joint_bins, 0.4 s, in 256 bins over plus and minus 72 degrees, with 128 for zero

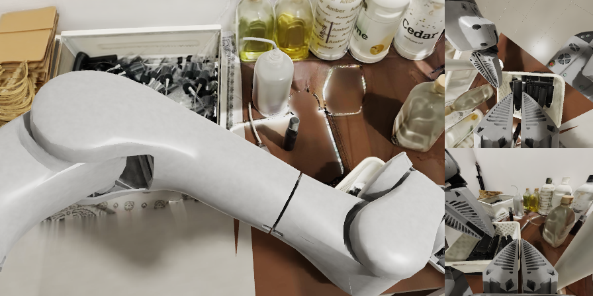R joints -105 -30 42 -115 26 -11 57, 332 -361 101, 67 53 -52, 59 -80 -6, 5. L joints -29 -16 103 -106 2 73 -57, 295 -282 127, 27 -25 -93, -58 73 -36, 19. Camera 67 -3 894, 44 -5 -90, -11 -99 0

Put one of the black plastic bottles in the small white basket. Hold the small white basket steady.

128 128 128 128 128 128 128 2 137 126 134 144 130 116 134 17
